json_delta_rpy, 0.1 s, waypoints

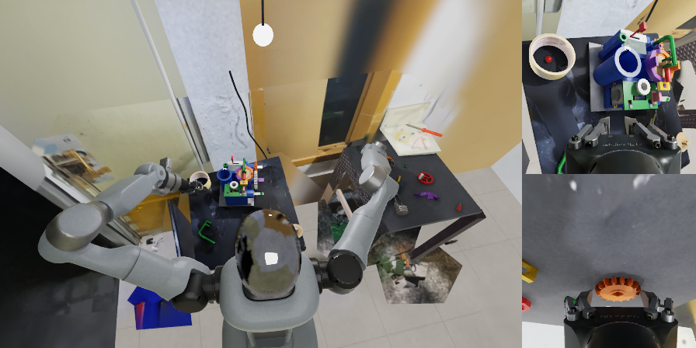R 655 -728 -5, 34 -61 -72, 83 55 -7, 74. L 436 231 195, 23 -50 -84, -10 -87 49, 24. Camera -173 16 1247, 54 -3 -84, -8 -100 -2

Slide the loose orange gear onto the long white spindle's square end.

{"right": {"position": {"x": 0.9, "y": 2.8, "z": -1.1}, "rotation": {"roll": 0.1, "pitch": 0.0, "yaw": 0.8}, "grip": 0.51}, "left": {"position": {"x": 0.0, "y": -0.2, "z": 0.2}, "grip": 0.25}}
